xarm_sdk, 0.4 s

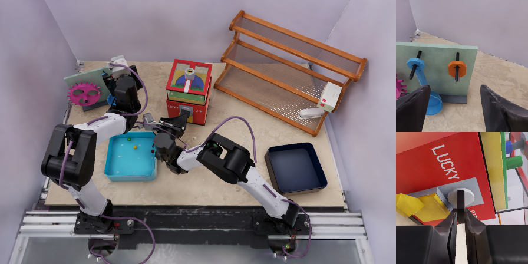R 391 44 102, 98 -19 -1, -5 -30 95, 9. L 493 275 206, 92 39 -10, 39 -92 5, 64. Camera -155 3 963, 48 -2 -88, 0 -100 2
right.set_servo_cartesian([391.0, 43.9, 102.4, 90.4, -17.8, 78.9])
right.set_gripper_position(85)
left.set_servo_cartesian([493.4, 274.8, 206.1, 153.2, -83.6, 49.9])
left.set_gripper_position(603)

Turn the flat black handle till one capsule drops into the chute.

right.set_servo_cartesian([391.2, 44.4, 102.3, 90.4, -17.4, 78.9])
right.set_gripper_position(462)
left.set_servo_cartesian([493.5, 274.8, 206.2, 153.1, -83.6, 50.0])
left.set_gripper_position(600)
